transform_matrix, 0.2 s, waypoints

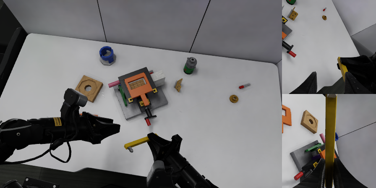R 220 -57 253, 62 70 -34, 60 -16 78, 10. L 227 54 313, 33 -77 -54, -43 -63 64, 34. Camera 101 -46 870, 38 6 -92, 16 -99 0
right matrix: -0.497 0.603 0.624 0.220 0.694 -0.155 0.703 -0.057 0.520 0.783 -0.342 0.253; gripper: 0.010
left matrix: 0.838 -0.432 0.333 0.227 -0.019 -0.632 -0.775 0.054 0.545 0.643 -0.538 0.313; gripper: 0.034

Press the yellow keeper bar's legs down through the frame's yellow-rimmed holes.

right matrix: -0.614 0.415 0.671 0.211 0.646 -0.224 0.730 -0.069 0.453 0.882 -0.131 0.301; gripper: 0.000
left matrix: 0.931 -0.293 0.219 0.213 0.028 -0.542 -0.840 0.028 0.365 0.788 -0.496 0.326
